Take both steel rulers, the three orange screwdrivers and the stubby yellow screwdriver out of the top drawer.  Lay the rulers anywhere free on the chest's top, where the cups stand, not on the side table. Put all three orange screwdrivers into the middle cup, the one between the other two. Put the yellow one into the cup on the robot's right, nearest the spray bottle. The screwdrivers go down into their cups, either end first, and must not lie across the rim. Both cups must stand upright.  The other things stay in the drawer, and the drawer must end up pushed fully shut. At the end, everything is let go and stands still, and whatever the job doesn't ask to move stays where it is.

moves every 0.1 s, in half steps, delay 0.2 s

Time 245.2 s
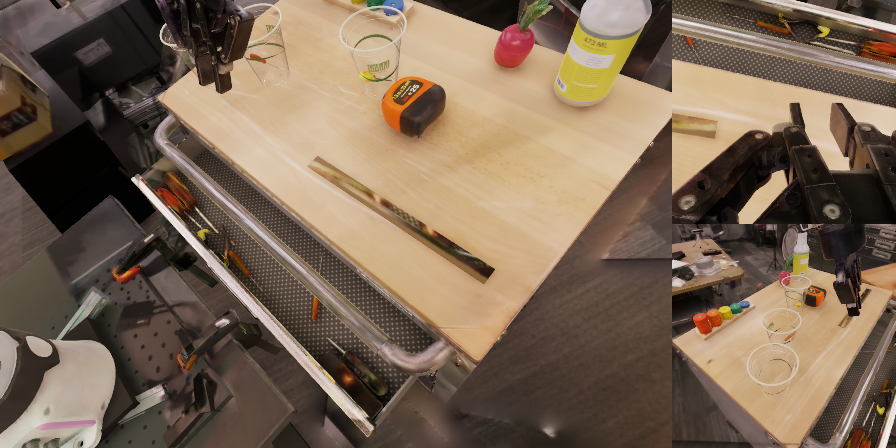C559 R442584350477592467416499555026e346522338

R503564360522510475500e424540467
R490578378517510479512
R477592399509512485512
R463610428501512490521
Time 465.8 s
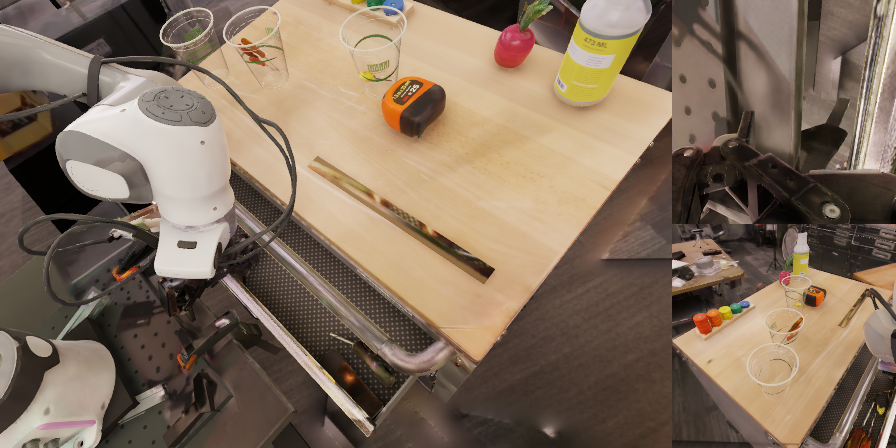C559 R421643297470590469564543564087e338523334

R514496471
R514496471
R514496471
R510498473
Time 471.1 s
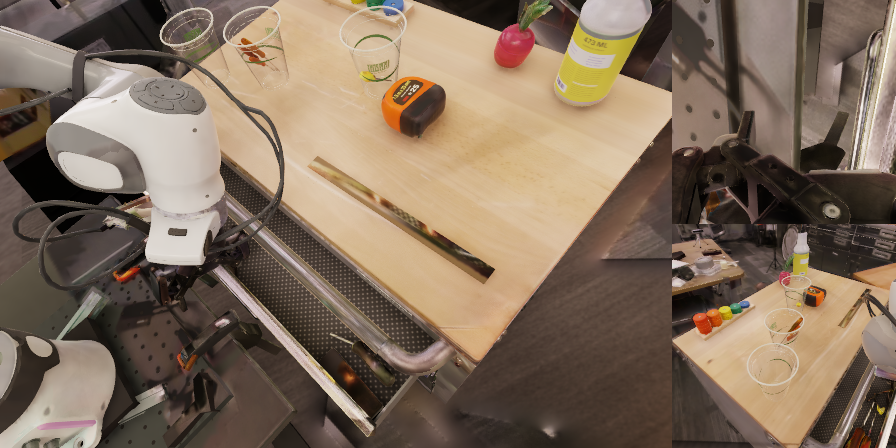C559 R417643301469590469564544564087e334521331

R495496486
R495496484496500502500
R495496484
R495496484
R495496484
R495496484
R495496484
R495496484
R495496484
R495496484
R495496484
R495496484
R495496484
R495496484
R495496484
R495496484
R497496488
R501496490498500500500
R503498492
R508498495500500498500
R510496495
R512496497
R512492497
R512488497
R510486497
R510482497
R510486499
R508488499
R508492499
R508492499
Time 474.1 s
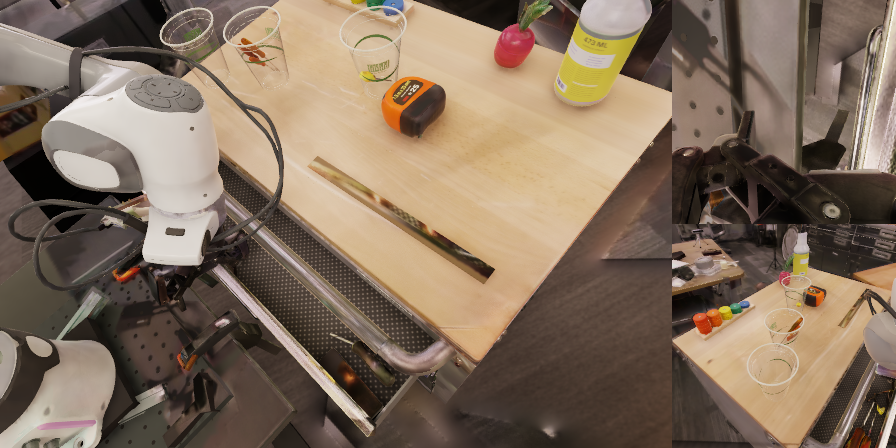C559 R417641301470590469564543563087e334520330

R508492499
R508492499
R508494499
R506496502
R506498504
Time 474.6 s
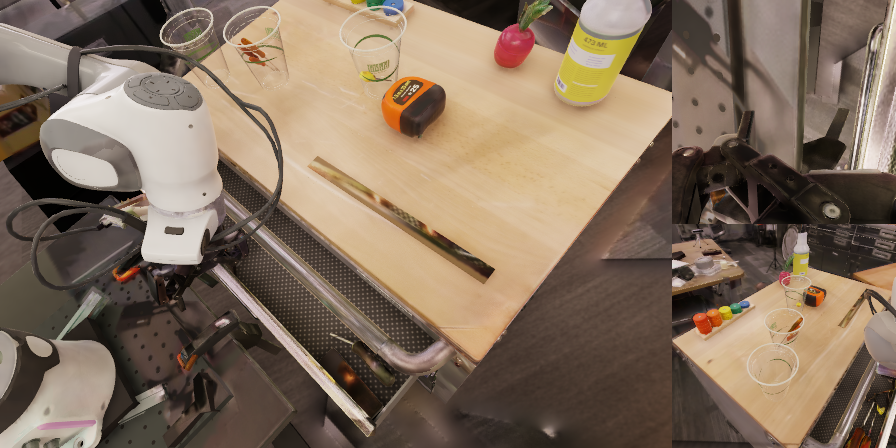C559 R417641301470590469564543564087e334520330

R506500506
R505502508
R504502506
R504502506
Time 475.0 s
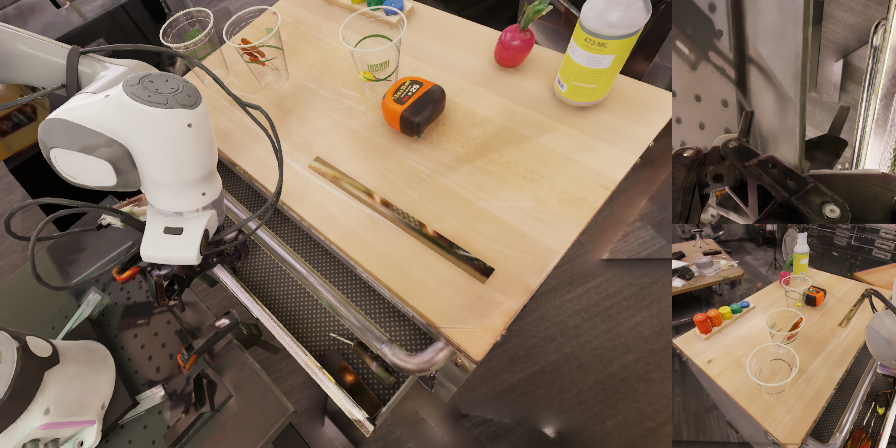C559 R418640300470590469564543563087e334519330

R504502506
R504502504
R504502502
R504502500
R504502500
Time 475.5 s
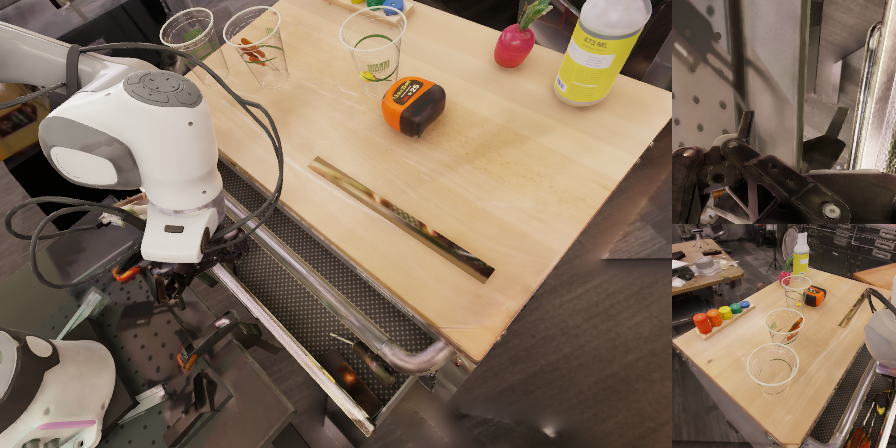C559 R418640301470590469564543564087e333519330

R504502500
R504502498
hold
hold
R500502500
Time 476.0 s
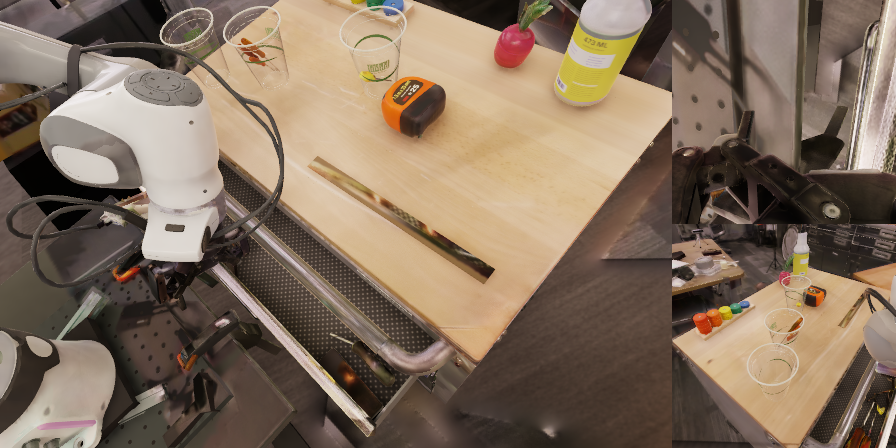C559 R418640301470590468564543564087e333520330

R498502500
R496500498500500502500
R494500498
R494500496498500504500
R496500496
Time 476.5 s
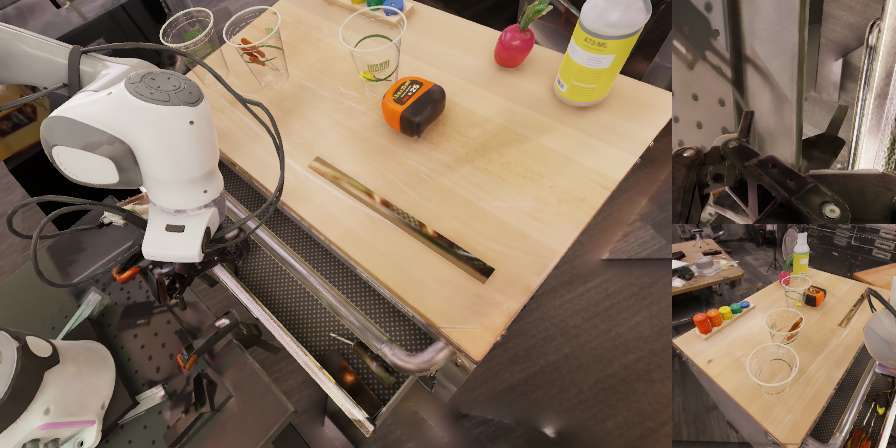C559 R418640301470590468564544563087e333520330

R496498494
R495498492496498504500
R495498492
R495498490494498504500
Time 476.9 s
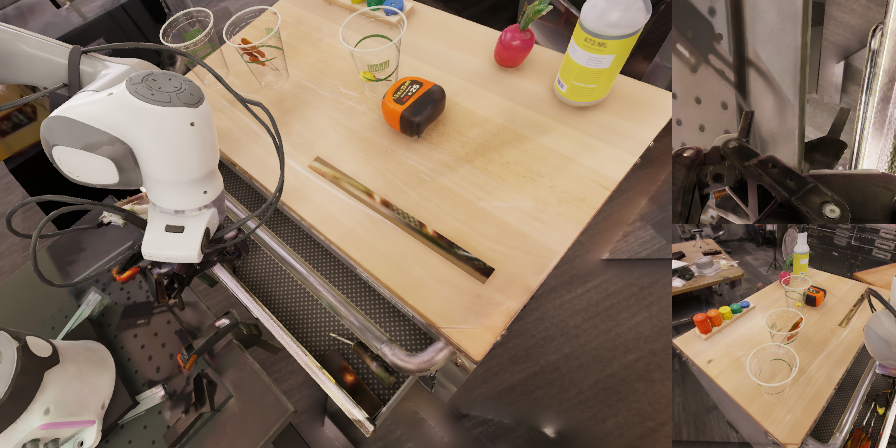C559 R417640301469590468564544563087e333520330

R497498490494498504500
R499498492
R499498492
R499498492
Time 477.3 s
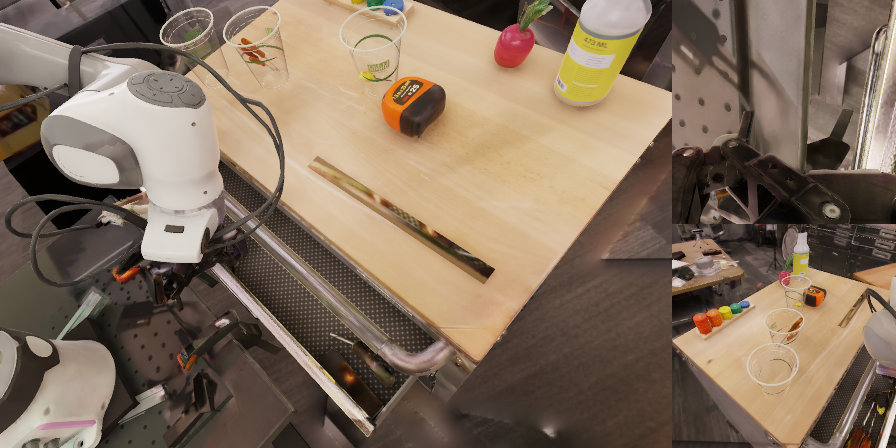C559 R417640301468589468563545563087e333521330

R499498492
R499500492
R500500494
R498500494
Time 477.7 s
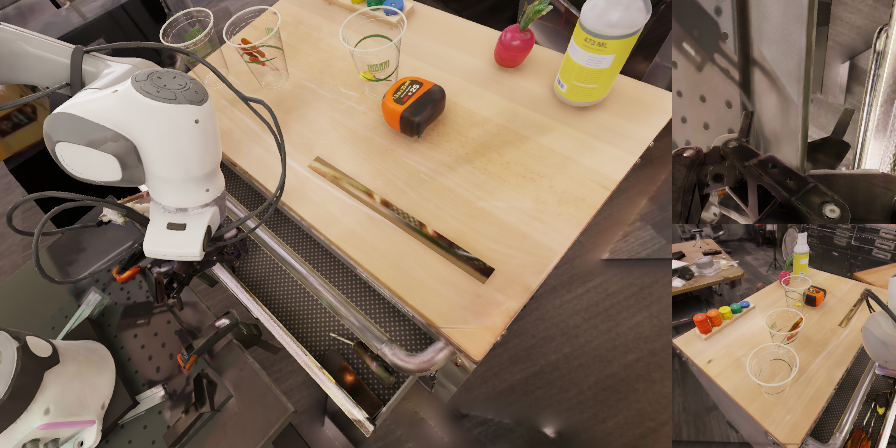C559 R417640301468589466562547563087e334521331

R496500496
R496502496
R496502496
R496502496
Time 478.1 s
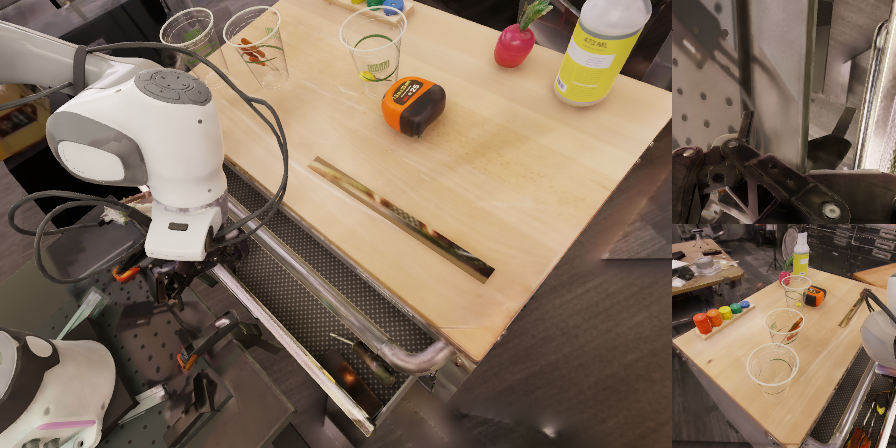C559 R417640300467588466562547563087e334521331

R496502496
R496502496
R498502500502500498500
R502504504506500496500
R505506508508500493500
R507508510509500491500
R505512510509500491500
R505516510507500492500
R505518510507500492500
R505520510508498493500
R503518508506498494500
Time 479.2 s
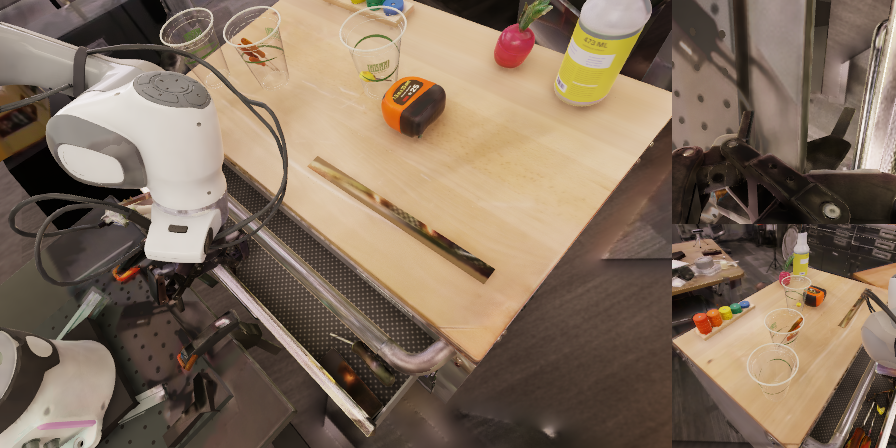C559 R417640300468589467563546562087e334521331

R498516506506498496500
R498516504504498496500
R496516502
R494514500
R492514499502498498500
R492514499
R492514499
R492514499
R492514499
R492514499
R492514499
R492514499
R492514499
R492514499
R492514499
R492514499
R492514499
R496514496
R499514492
R503514488
R507514486
R511514481
R515514477
R518514475
R520514473
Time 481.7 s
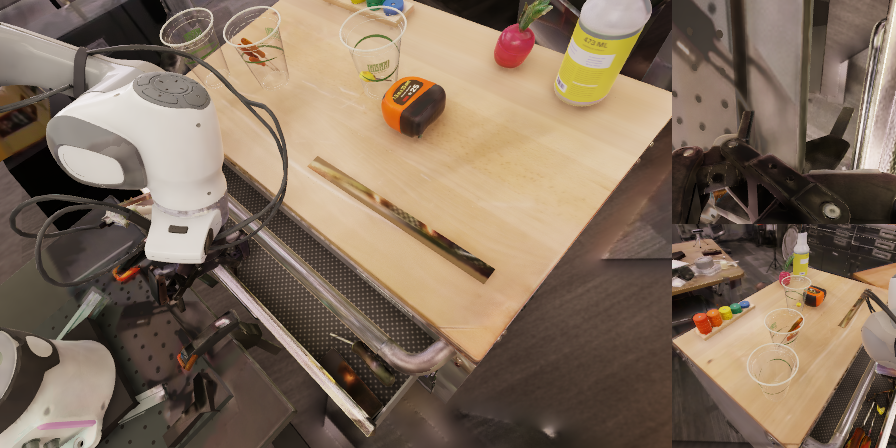C559 R417641300468589467563546562087e335521331

R522514471
R522512469
R522512469
R522512467
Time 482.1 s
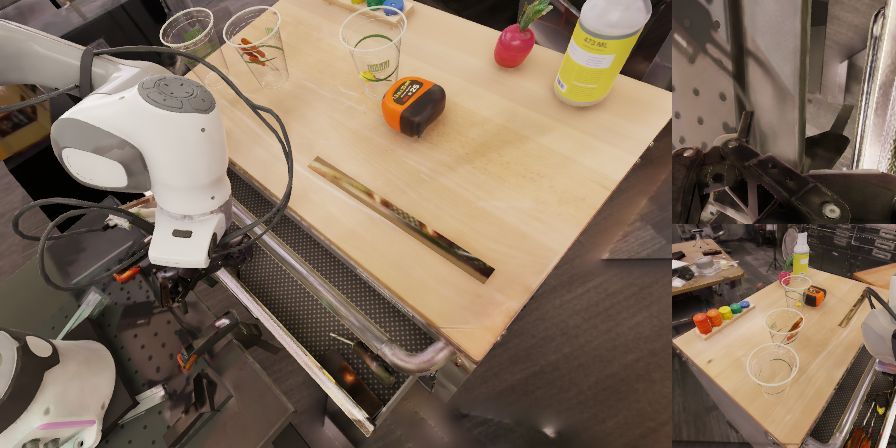C559 R419641299467589468564546562087e337521333

R524512466
R524512464500496496500
R526512464500496496500
R526512464500494496500
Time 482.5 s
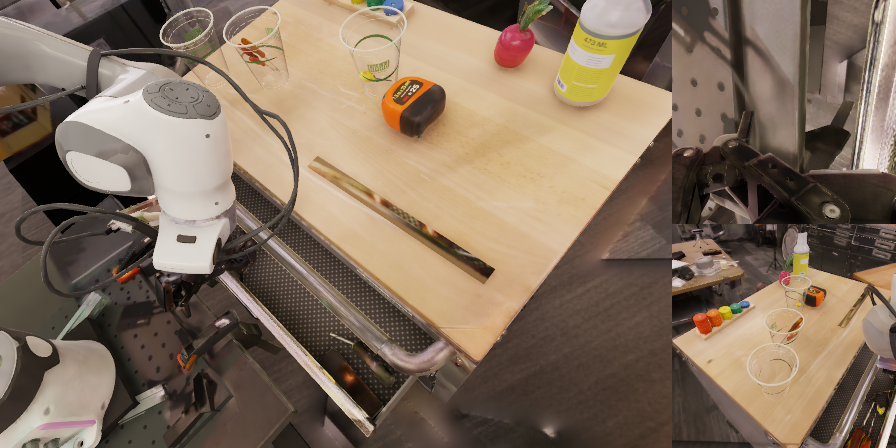C559 R420641298467589469564545562087e339521334

R526512464498494496500
R526512464498494496500
R526512464498494496500
R528512462498494496500
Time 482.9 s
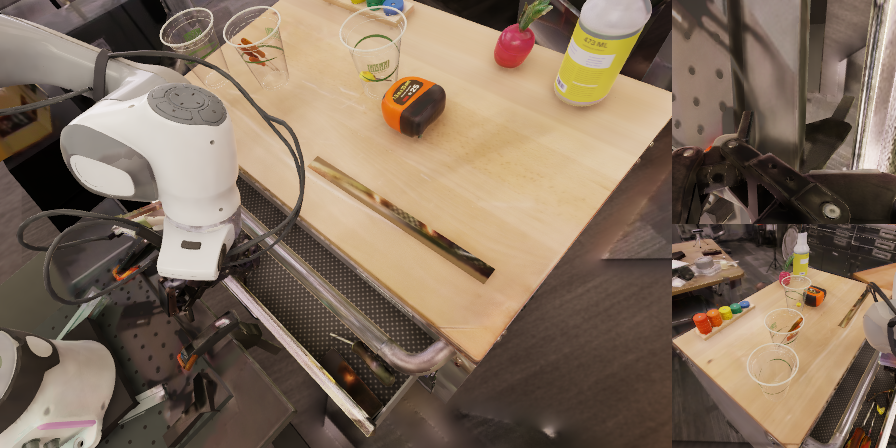C559 R422641296467589470564545562087e341522335

R524510466498494496500
R520510471498494496500
R516510473498494496500
R514510475498494496500
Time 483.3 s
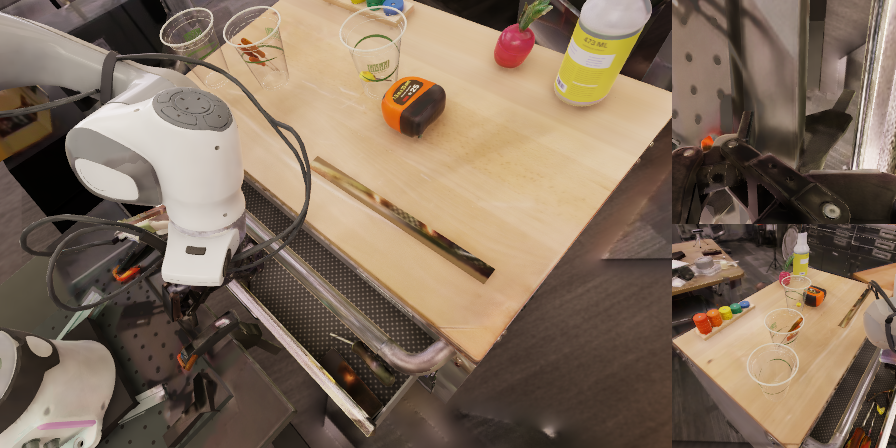C559 R424641295467589470564545562087e343522336

R513510477498494496500
R513510477498494496500
R513510477498494496500
R513510477498494496500
R513510477498494496500
R513510477498494496500
R513510477498494496500
R513510477498494496500
R513512481500494494500
R513512485501494492500
R515512489505494490500
R516514493507494488500
R518514497509494485500
R518514501509494483500
R518514501507494486500
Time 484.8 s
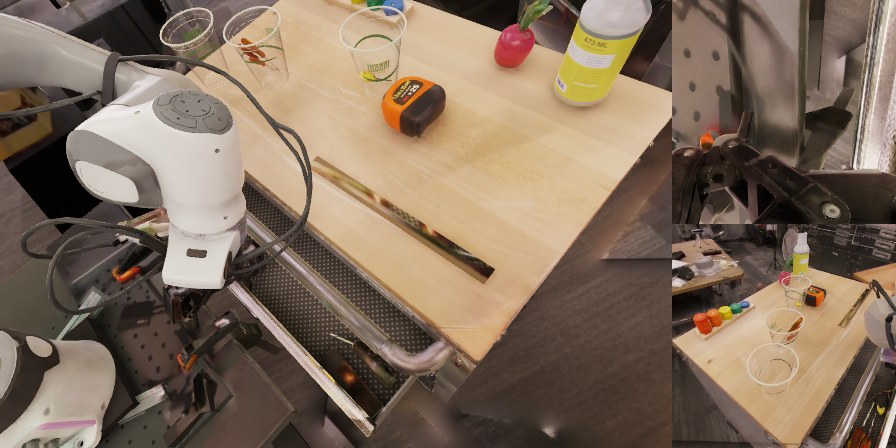C559 R424641294467590470565544562087e343523337

R518512501507494488500
R518512501505494488500
R518512501505494490500
R518512501505492490500
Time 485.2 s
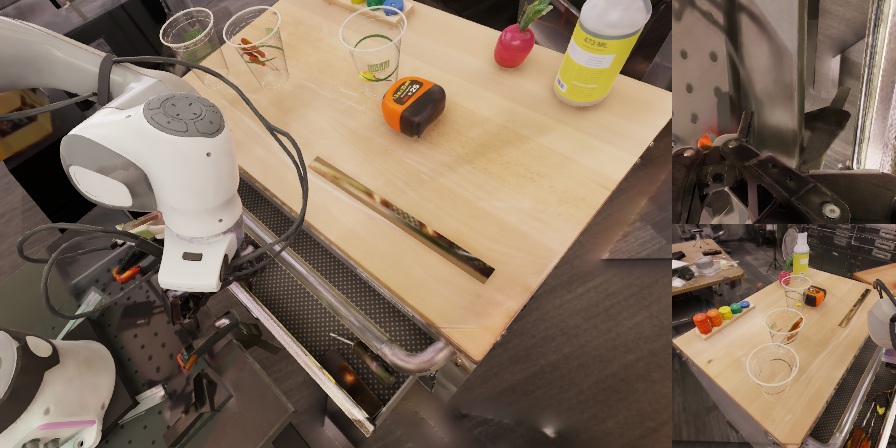C559 R424641294469591472566542563087e342523336

R518512501505492490500
R518512501505492490500
R518512501505494490500
R518512501505494490500
R518512503505494490500
R516512503505494490500
R516512503505494490500
R516512503505494490500
R516512503505494490500
R516508503503494490500
R514506503503494492500
R514502501501494492500
R512500501502494494500
R512496501502494494500
R510494501500494496500
R510492501500494496500
R508488501498494496500
R508488503498494496500
R508490503500494496500
R508490503500496496500
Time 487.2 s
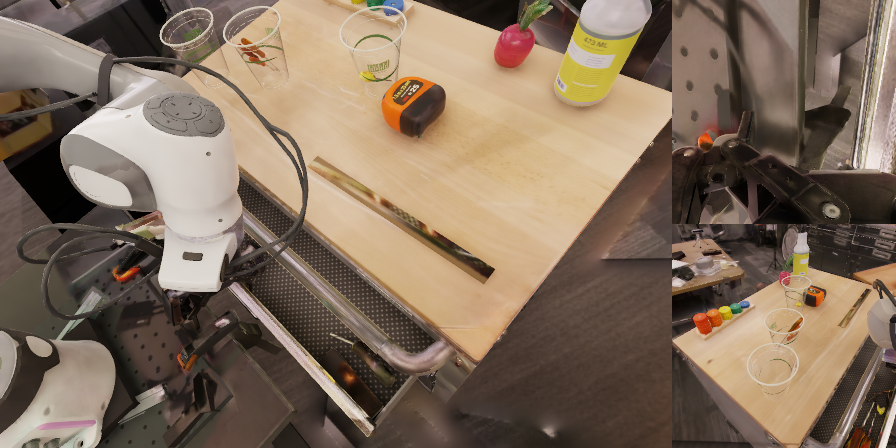C559 R424641294469591471565543563087e342523336

R508490503
R508490503
R508490503
R508492505
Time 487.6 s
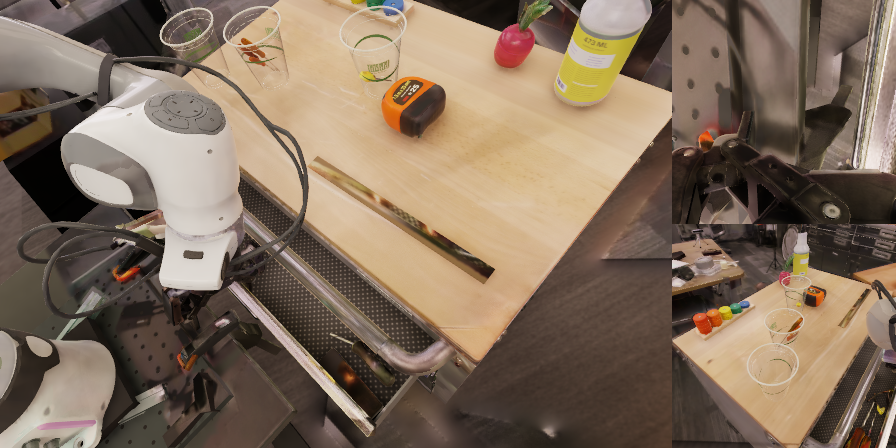C559 R424641294469590470564543563087e341523336

R508494505
R506496504
R504498502
hold
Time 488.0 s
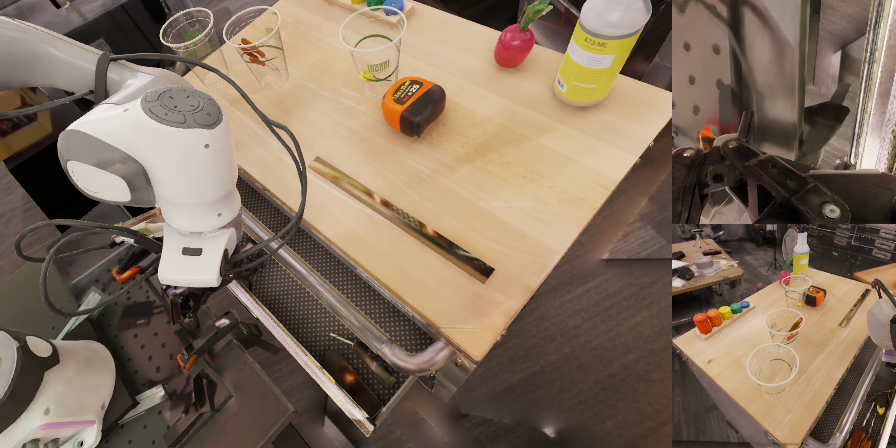C559 R425640294470591470564542564087e341523335

hold
hold
R502502502
R502502502
R502502502
R502502502
R502502502
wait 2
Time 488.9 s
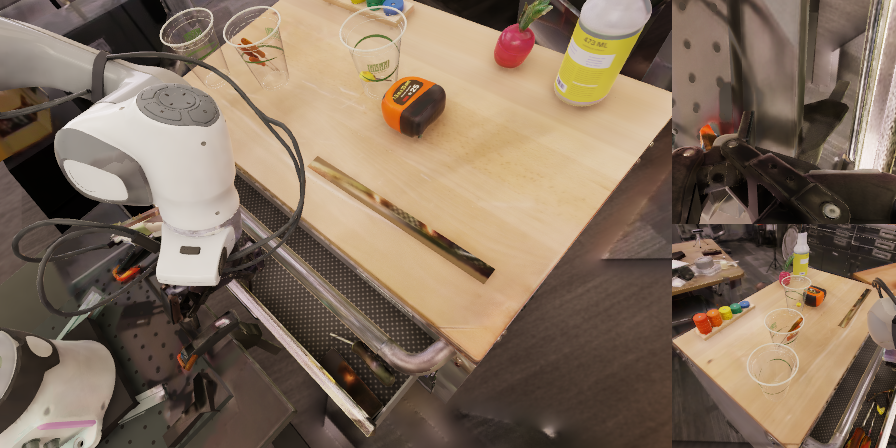C559 R425640294471591470564542564087e340523335

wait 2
R496502504
R493502508
R487502513
R485502515
R481502519
R477500521
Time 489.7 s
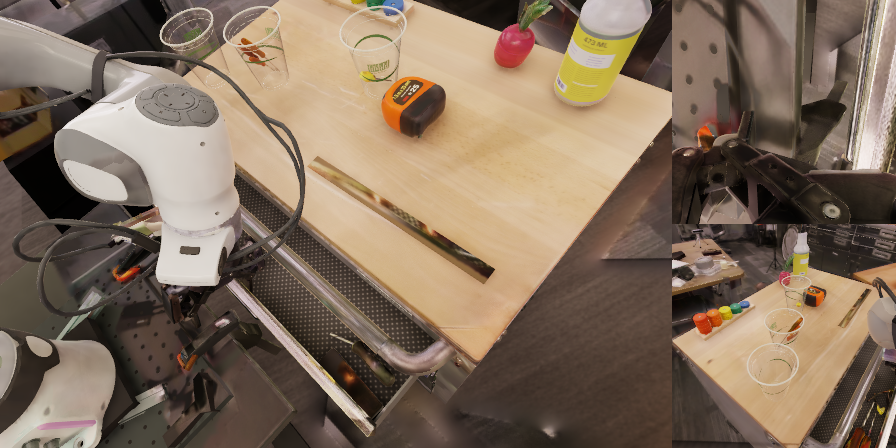C559 R425640294472591470565541564087e339523335

R475500522
R475500520
R473502520
R471502522
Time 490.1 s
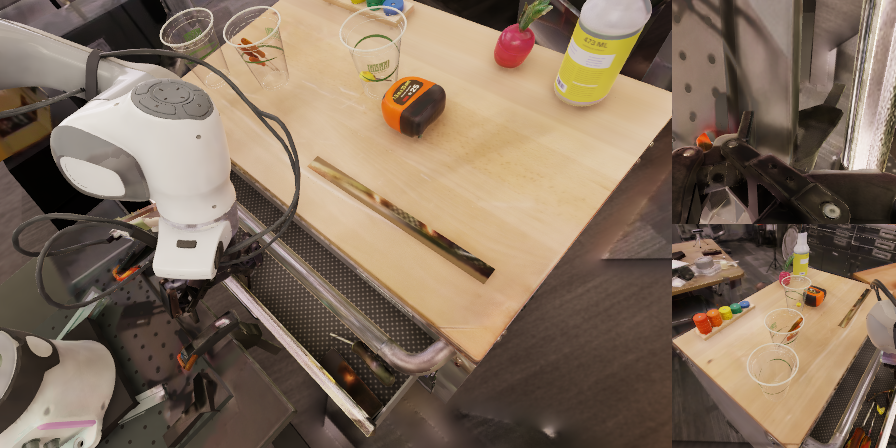C559 R424640296473591469565541564087e337523334

R469502522
R469502522
R467502524504500504500
R466502526504500504500
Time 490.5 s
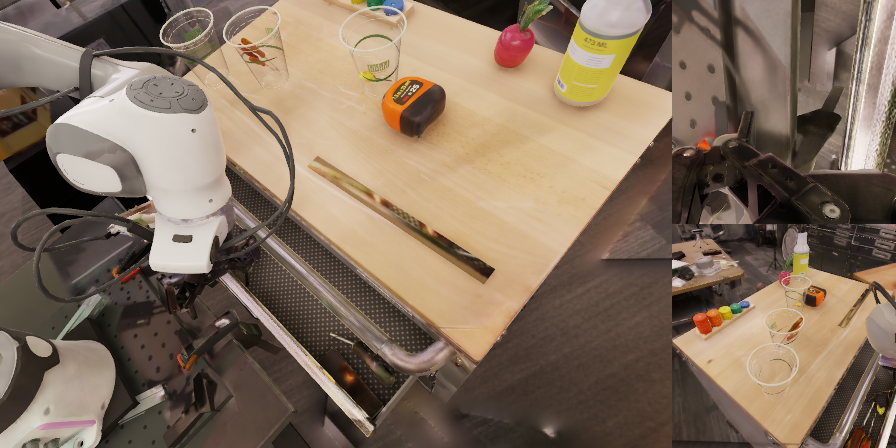C559 R423640298474591469565541564087e335523332

R464500528504500504500
R500500500500500500500
R500500500
hold
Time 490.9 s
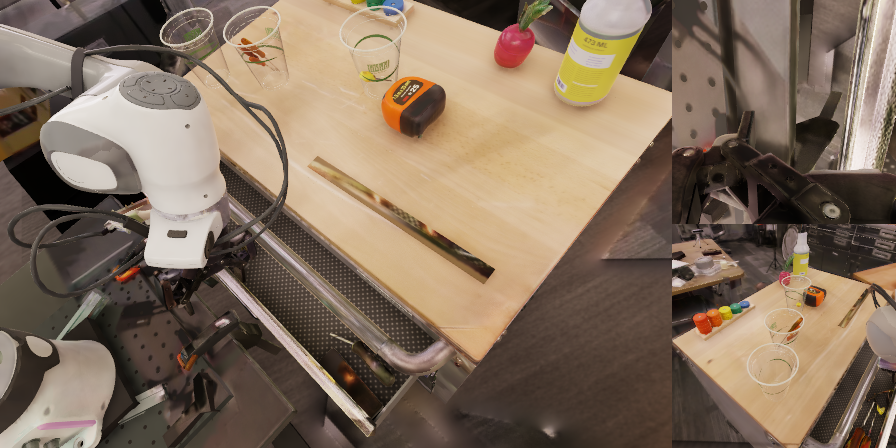C559 R422640299474592469565540564087e333522331

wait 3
R498504500
R496508500502500504500
R494510500504500504500
R492514503506498504500
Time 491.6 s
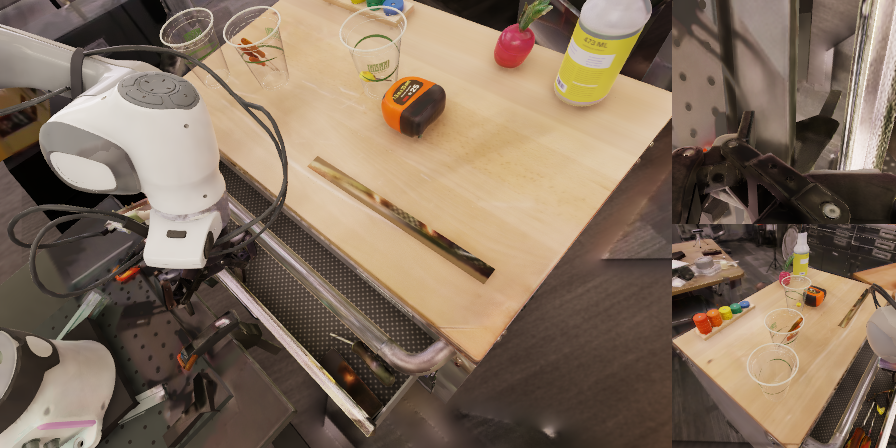C559 R422640299474592469566540564087e333522331

R488516505506498506500
R484516507506496506500
R481514511504496504500
R479512515504496504500
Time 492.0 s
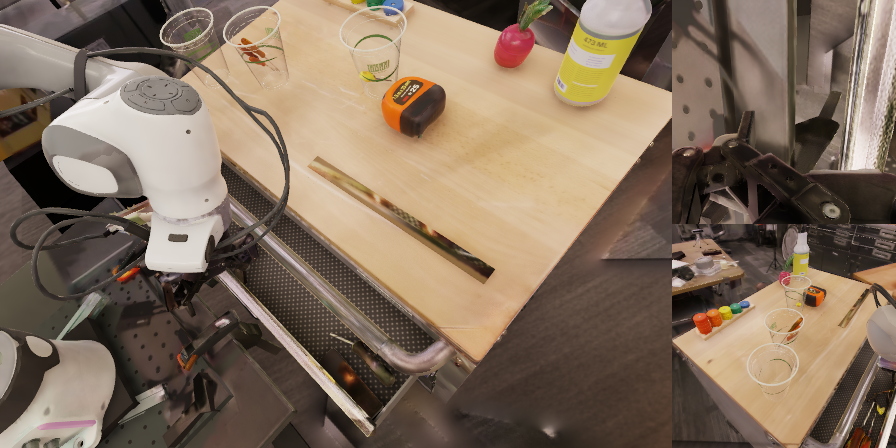C559 R422641299474592470567539563087e334522332

R481510515504496504500
R479508519504496504500
R477508521504496502500
R477506520
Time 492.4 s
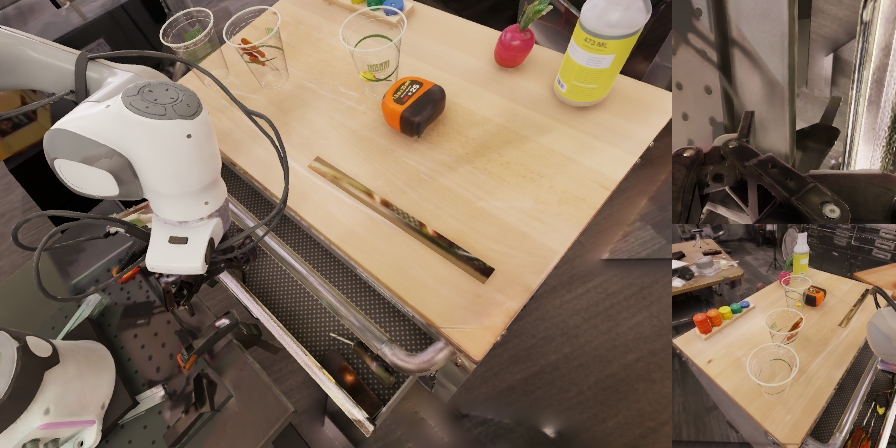C559 R421642299473592471566539564087e334522332

R477508518500496504500
R477508514
R479508513
R481506511
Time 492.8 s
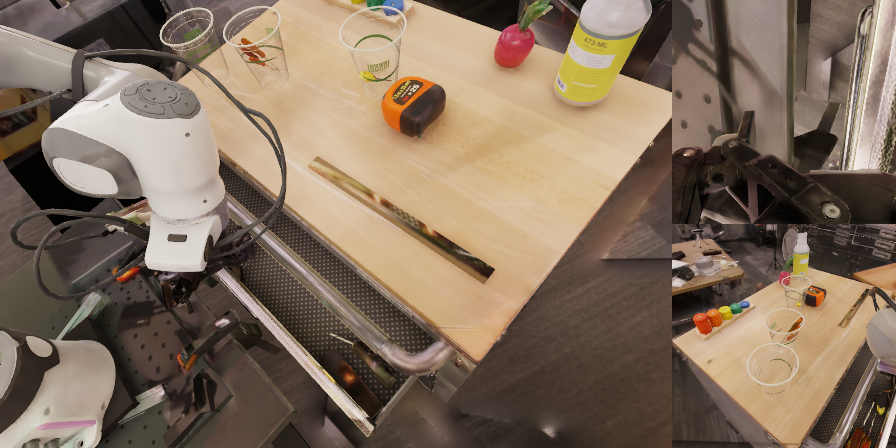C559 R420642301473592472565539565087e333522331

R483504511
R485504511
R485504511
R485504511
R487504509
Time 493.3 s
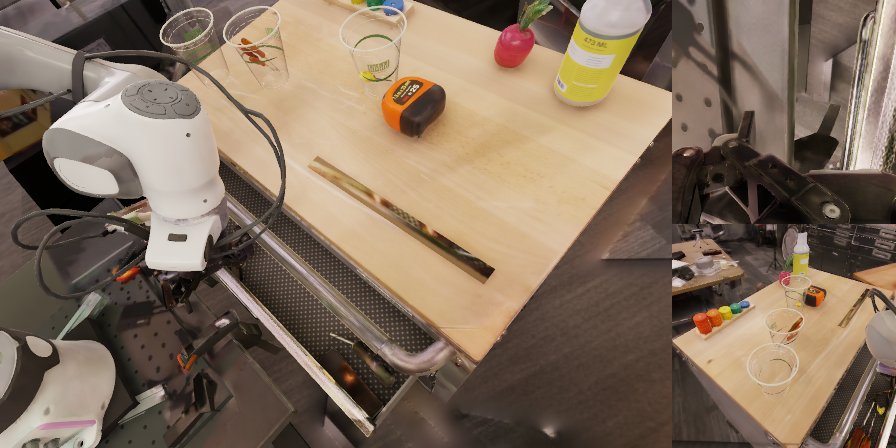C559 R419642301472592472565540565087e333522331

R490502507
R496500502
hold
hold
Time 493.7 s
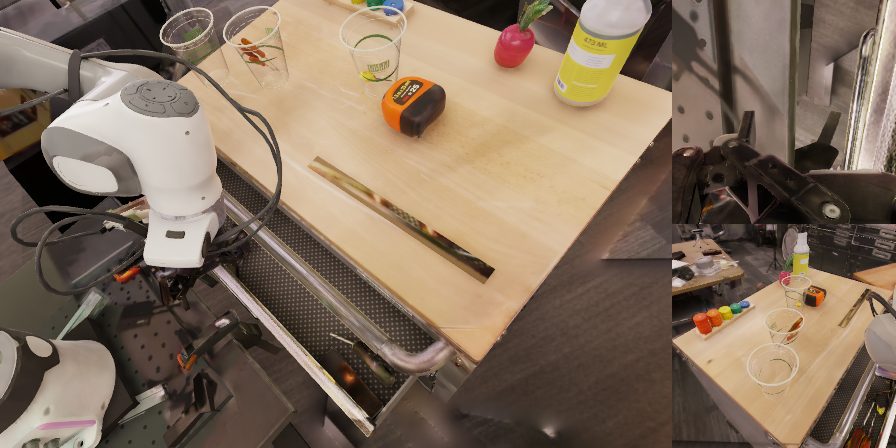C559 R417643302472592472564540565087e333521330

R502500496
R502500496
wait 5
R498498496498500502500
R498498494496500504500
R496498494496500504500
R494498494494500506500
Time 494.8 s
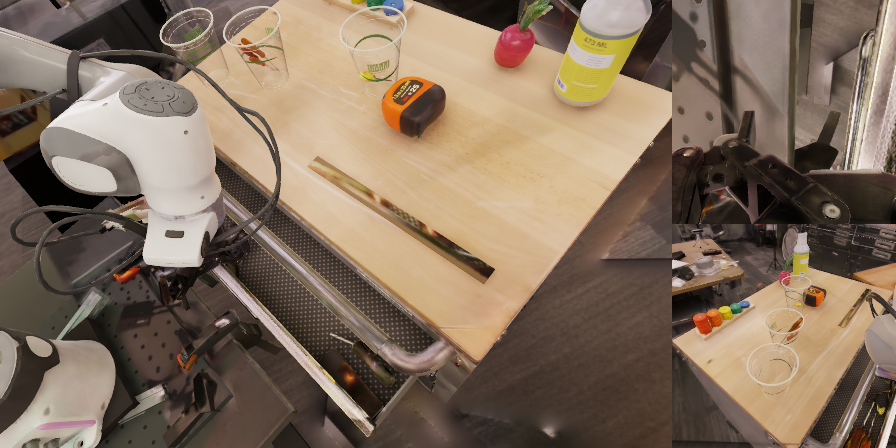C559 R417643302472592471564540565087e332521330

R492498495496500506500
R492496497496500506500
R490496497497502508500
R488496495495502508500
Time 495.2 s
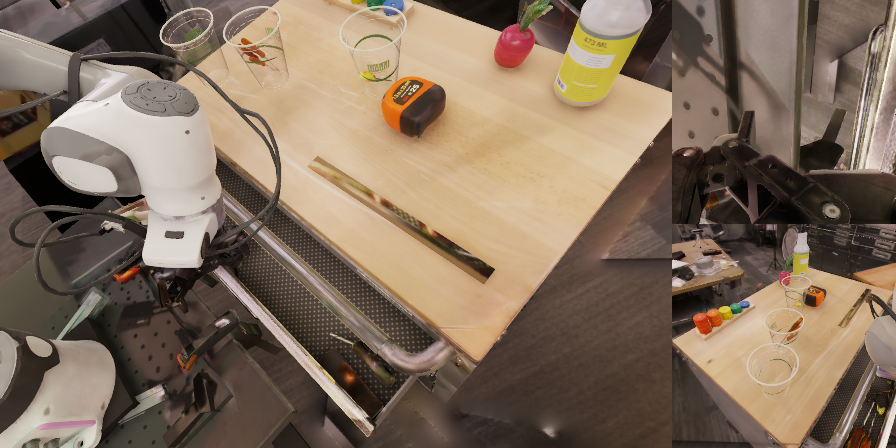C559 R417643301472591469564542565087e333521330

R488496497495502508500
R488496497497502508500
R488496497497502508500
R488498497497502508500
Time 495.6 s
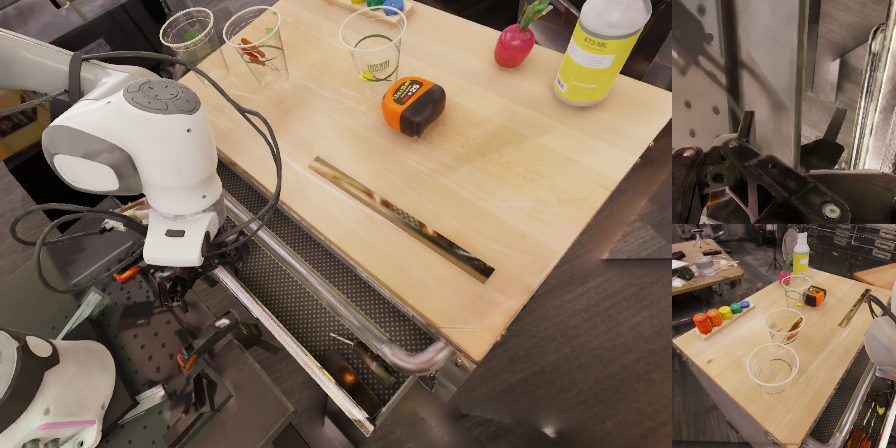C559 R417643301471590469564543564087e333521330

R488498497497502508500
R488498497498502506500
R488498497498502506500
R488498497
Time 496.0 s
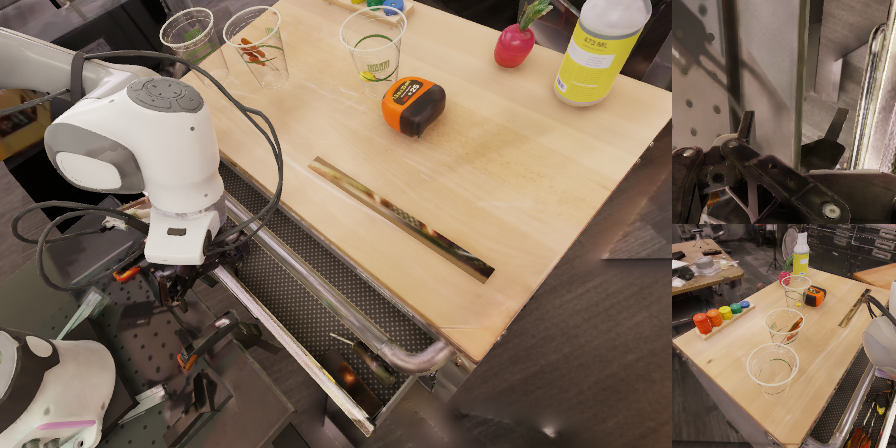C559 R417642301470590468563544564087e334521331

R490498497
R490498497
R490498497
R490498497
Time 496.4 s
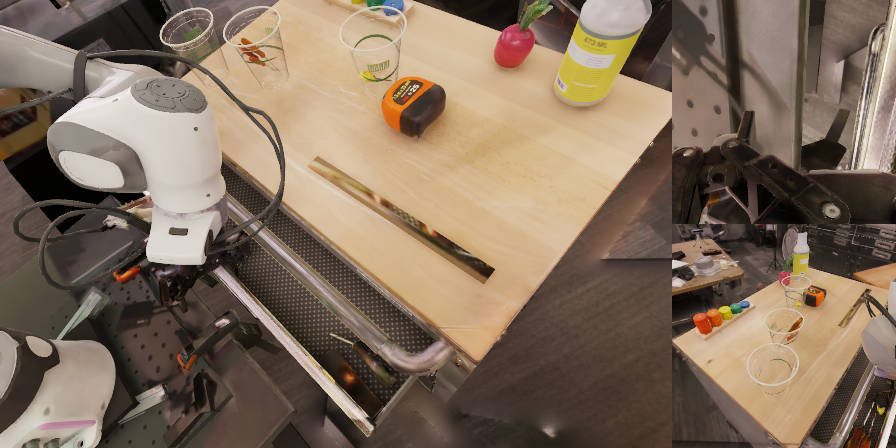C559 R417642301469590468563544563087e334521331

R490498497
R490498497
R492500499
R496500500502500502500
R500500502
R502502504504500500500
R502502504
R502502504
R502502504
R502502504
R502502504
R502502504
R502502504
R504500502
R506500500
R506500500
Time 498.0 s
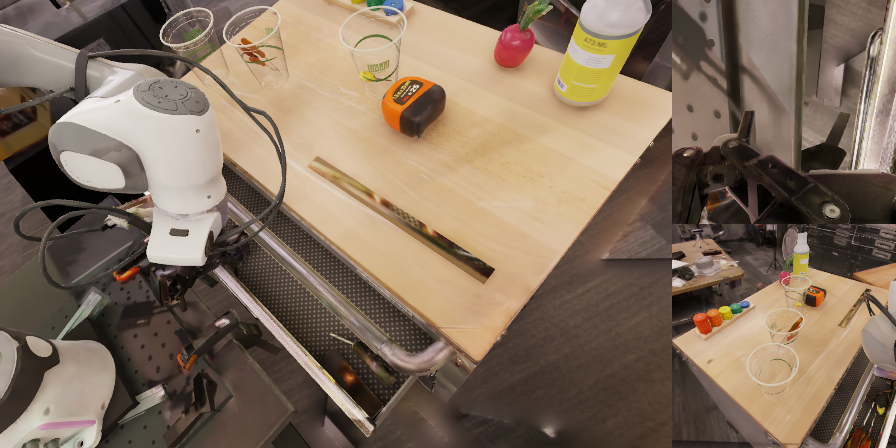C559 R417643301468590469564544563087e335521331

R506500500
R506498500
R506498498
R506498498
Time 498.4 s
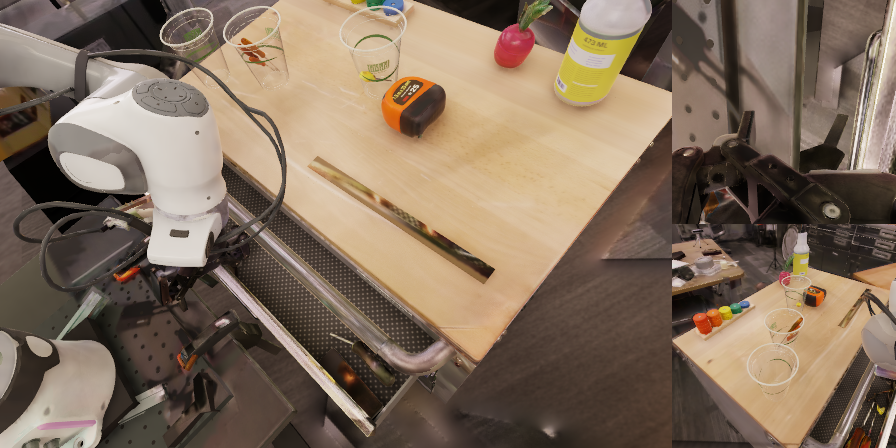C559 R417643302468590470563544564087e335521331

R506498498
R506498500
R504498500
hold
hold
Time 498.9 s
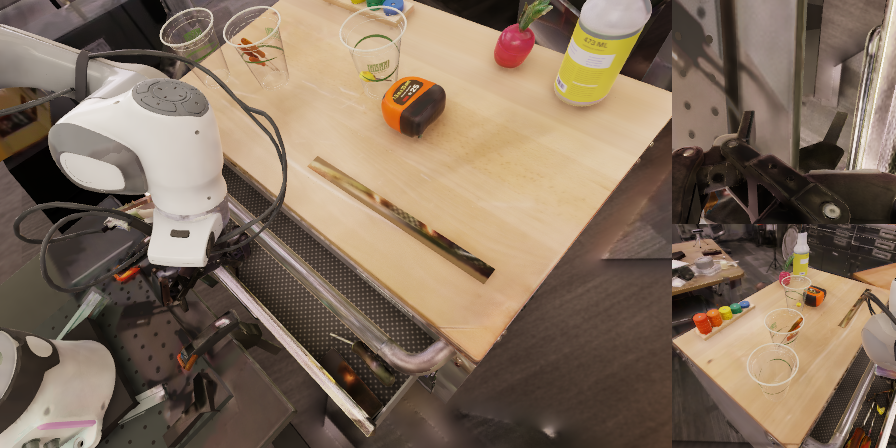C559 R417643301469590469563544564087e335521331

hold
R506500496500502498500
R511500489500504498500
R515500485500506498500
R519502481500508500500
R521502479500508500500
R523502479500510502500
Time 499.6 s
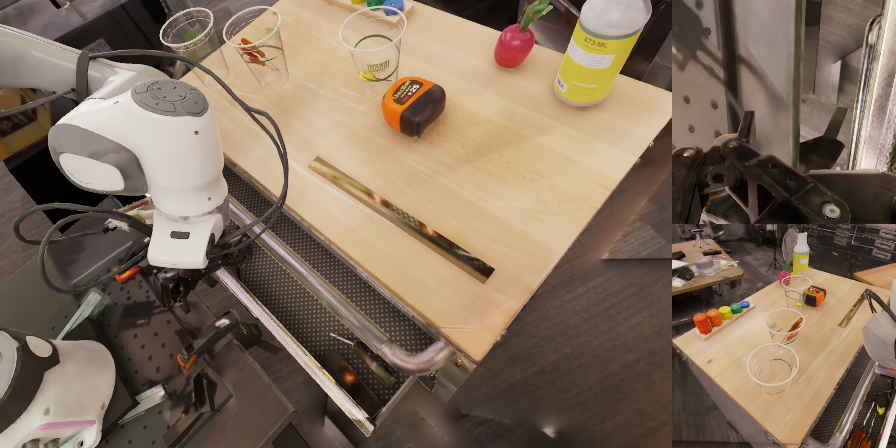C559 R419642300470590469564543563087e335522332

R523504480502510502500
R521504483502508502500
R517504485502506502500
R513504489
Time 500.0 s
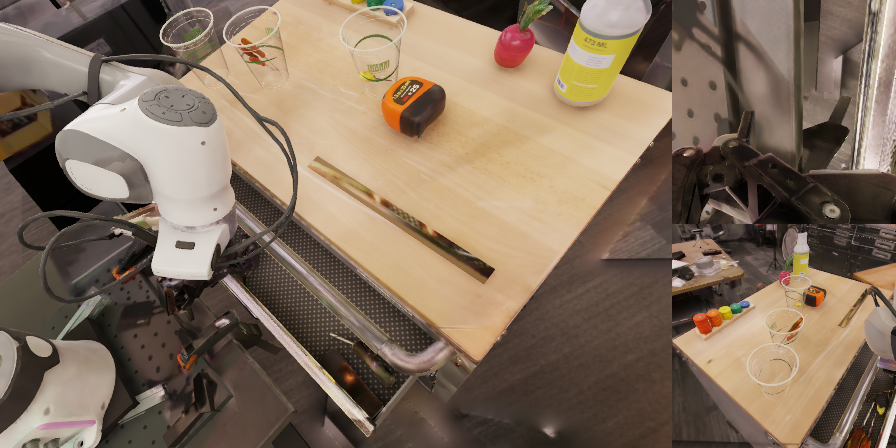C559 R421642297469590470567543561087e338523334

R511504491
R511504491
R511504489
R513504489
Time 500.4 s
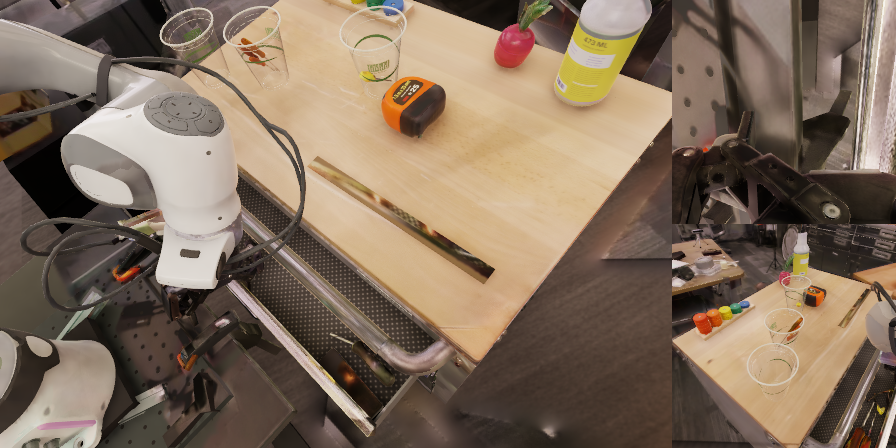C559 R423642295469591472568542560087e341523336

R513504489
R515504487
R515504487
R515504487
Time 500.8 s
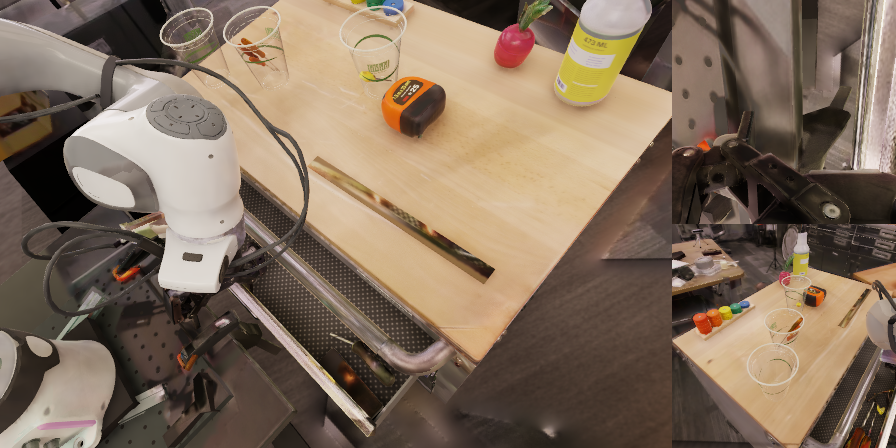C559 R424642294469591472568542560087e342524336

R513504487
R513504489
R509506491
R508506493
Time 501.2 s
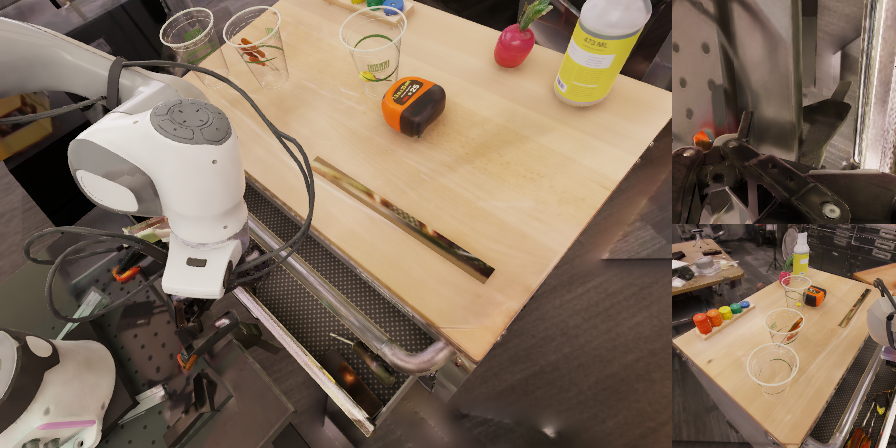C559 R426642292469591472568542560087e344525338

R506506496
R504506498
R504506498
R504506498
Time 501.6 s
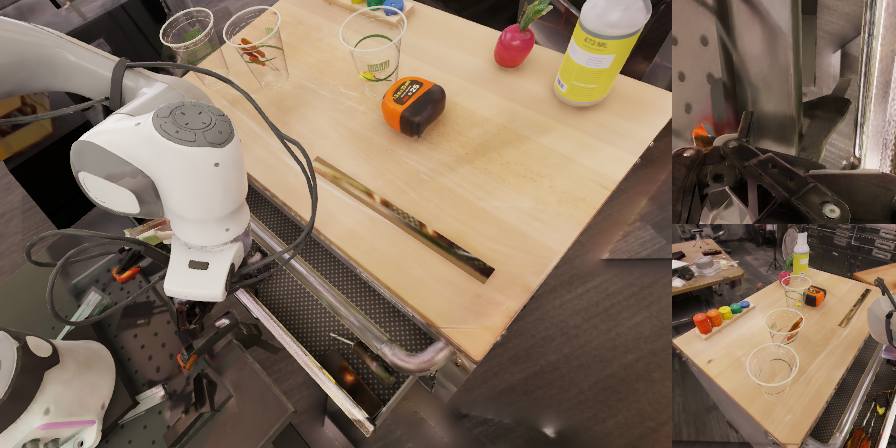C559 R427642292469591472568542560087e345525338

R502504498
hold
hold
hold
